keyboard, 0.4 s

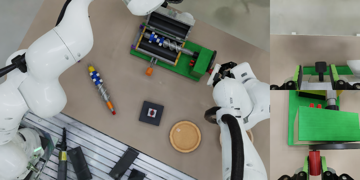R 313 1247 209, -35 83 44, 37 -31 88, 20. L 108 1147 475, 8 98 19, 92 0 -39, 50. Camera 1325, 0 99 11, 100 0 0

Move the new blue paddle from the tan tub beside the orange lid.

R> d4 r9 s6 z25
